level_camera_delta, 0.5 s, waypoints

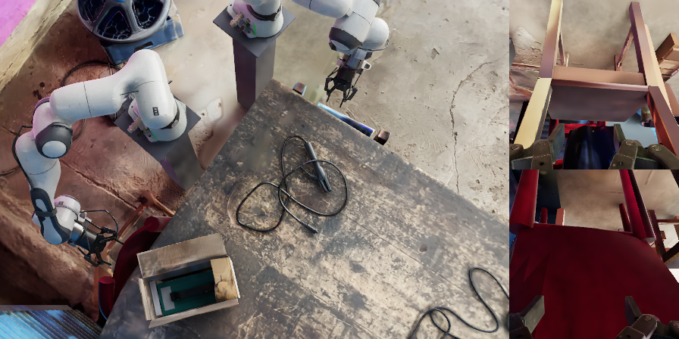R -534 2214 191, 73 56 -38, 48 -2 88, 88. L 344 2301 849, -31 62 -72, 92 0 -39, 57. Camera 2015, 0 97 23, 100 0 0

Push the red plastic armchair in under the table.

R500500505502500501500 L500500500500500500499
